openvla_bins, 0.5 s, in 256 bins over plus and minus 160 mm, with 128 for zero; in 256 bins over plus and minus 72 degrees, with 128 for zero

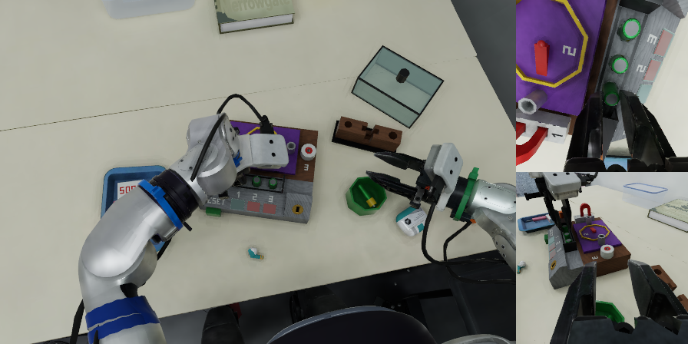R 185 -9 602, -86 -33 40, 46 -83 31, 26. L -31 9 658, 16 31 94, 11 94 -33, 14. Camera 686, 0 -35 -94

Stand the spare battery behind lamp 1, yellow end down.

128 128 128 128 128 128 83 128 130 132 128 128 128 0
